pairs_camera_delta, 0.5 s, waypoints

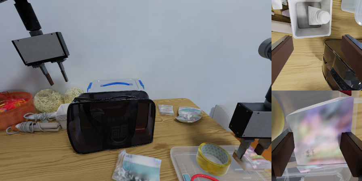R 338 189 387, 0 91 42, 100 1 -3, 40. L -305 -41 511, 18 89 42, 96 -26 13, 49. Base. Camera 389, 1 -92 -39

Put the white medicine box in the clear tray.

R: position x=+0 y=+6 z=+3 rotation rx=+0.0 ry=+0.1 rz=+0.0 grip=-3 | L: position x=+0 y=+0 z=+0 rotation rx=+0.0 ry=-0.1 rz=-0.1 grip=-1 | base forward=+0 left=+0 turn_left=+0.0
